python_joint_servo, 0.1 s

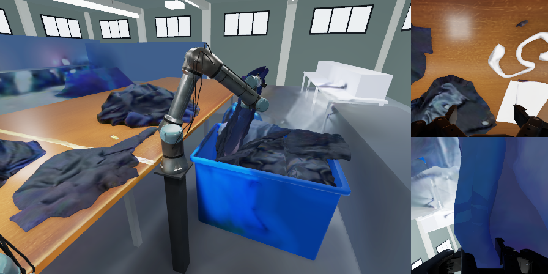R joints -54 -66 102 -206 -40 14, -348 -1054 391, -5 -99 -11, 92 -9 37, 37. L joints 71 -125 113 -104 -83 -17, 379 430 402, 46 -1 -89, 0 100 -1, 88. Camera -480 445 600, 31 -86 -40, -94 -34 0
right.servo_j([-0.944, -1.149, 1.774, -3.590, -0.692, 0.251])
right.gripper.move(0.037)
left.servo_j([1.248, -2.187, 1.968, -1.810, -1.442, -0.291])
left.gripper.move(0.088)

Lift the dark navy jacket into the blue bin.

right.servo_j([-1.057, -0.948, 1.636, -3.604, -0.584, 0.339])
right.gripper.move(0.000)
